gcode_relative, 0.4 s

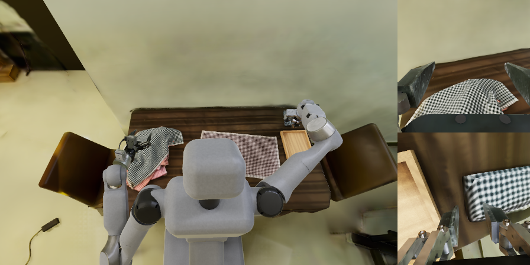R 588 -620 30, 26 -17 -95, 95 -10 28, 34. L 423 329 234, 93 -26 -26, -28 -96 -1, 88. Camera -162 43 1214, 51 -2 -86, -2 -100 1

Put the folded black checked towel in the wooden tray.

T1 G91 G1 X-0.3 Y-0.3 Z0.2 A0.0 B0.0 C0.0 S34.0
